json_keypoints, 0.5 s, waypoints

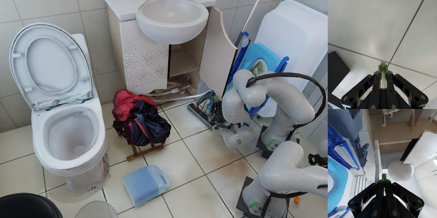R 420 -212 306, 66 -40 64, 52 86 0, 0. L -280 -187 64, 3 7 -100, -97 23 -2, 14. Camera 221 913 1295, 32 -62 -72, -87 -49 4
{"right": {"points": [340.6, -164.0, 229.4, 414.4, -220.2, 306.3, 424.7, -203.1, 306.4]}, "left": {"points": [-284.4, -195.9, 183.8, -297.1, -183.5, 63.9, -263.9, -191.5, 64.4]}}

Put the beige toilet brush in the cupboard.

{"right": {"points": [340.8, -164.0, 229.8, 414.5, -220.1, 306.7, 424.8, -203.0, 306.7]}, "left": {"points": [-250.0, -138.4, 381.7, -284.3, -155.0, 267.5, -264.8, -154.1, 263.2]}}
